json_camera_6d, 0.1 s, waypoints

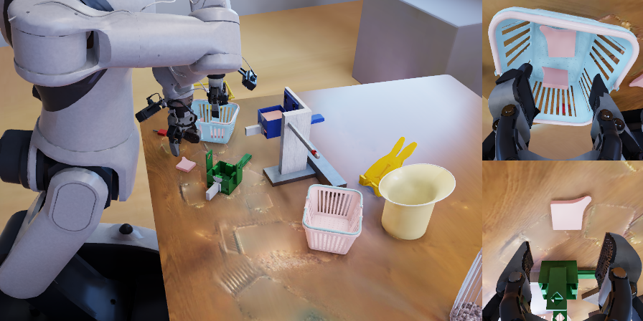R -161 -37 1335, 0 81 59, 49 -51 71, 69. L -74 -156 1454, 0 81 59, -4 59 -81, 55. Camera 822, 0 -81 -59
{"right": {"position": [-0.161, -0.037, 1.335], "rotation": [-0.872, -0.290, 0.395, 0.490, -0.511, 0.706], "gripper": 0.069}, "left": {"position": [-0.074, -0.156, 1.454], "rotation": [0.999, 0.025, -0.031, -0.040, 0.589, -0.807], "gripper": 0.055}}

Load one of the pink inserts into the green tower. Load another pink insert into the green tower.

{"right": {"position": [-0.159, 0.002, 1.365], "rotation": [-0.869, -0.293, 0.399, 0.495, -0.511, 0.702], "gripper": 0.070}, "left": {"position": [-0.076, -0.117, 1.486], "rotation": [0.999, 0.023, -0.032, -0.039, 0.585, -0.810], "gripper": 0.056}}
